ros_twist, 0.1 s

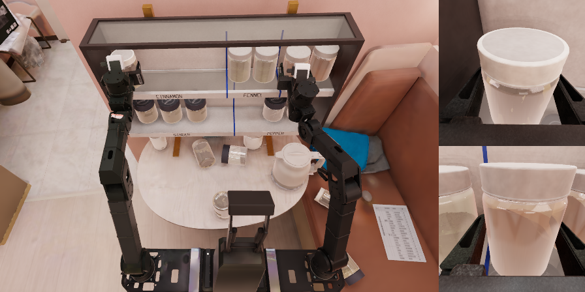R 537 -227 743, 99 -10 13, -11 -99 2, 79. L 552 344 759, 99 14 -1, 14 -99 -1, 79. Camera -173 23 1320, 57 1 -82, -1 -100 -3

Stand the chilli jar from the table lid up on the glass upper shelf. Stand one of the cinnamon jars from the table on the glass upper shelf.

right_twist: {linear: {x: 0.040, y: -0.002, z: -0.009}, angular: {x: 0.00, y: 0.00, z: 0.00}}
right_gripper: {position: 0.037}
left_twist: {linear: {x: 0.036, y: 0.001, z: -0.011}, angular: {x: 0.00, y: 0.00, z: 0.00}}
left_gripper: {position: 0.038}
